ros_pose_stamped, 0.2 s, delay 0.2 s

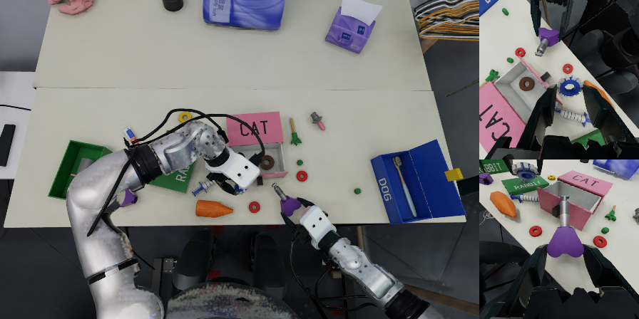R 232 -102 49, 54 63 -56, 79 -61 7, 51. L 255 35 101, -30 -50 -81, -88 47 4, 38. Camera 146 34 691, 27 2 -96, 19 -98 3
right_pose: {position: {x: 0.2321, y: -0.1024, z: 0.0489}, orientation: {x: -0.787, y: -0.402, z: -0.432, w: 0.179}}
right_gripper: {position: 0.0507}
left_pose: {position: {x: 0.2547, y: 0.0355, z: 0.1013}, orientation: {x: 0.495, y: -0.813, z: 0.139, w: 0.272}}
left_gripper: {position: 0.0382}

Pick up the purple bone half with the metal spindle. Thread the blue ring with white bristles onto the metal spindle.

right_pose: {position: {x: 0.2048, y: -0.0742, z: 0.0447}, orientation: {x: -0.741, y: -0.431, z: -0.473, w: 0.203}}
right_gripper: {position: 0.0098}
left_pose: {position: {x: 0.2385, y: 0.0284, z: 0.1103}, orientation: {x: 0.471, y: -0.793, z: 0.193, w: 0.336}}
left_gripper: {position: 0.0000}
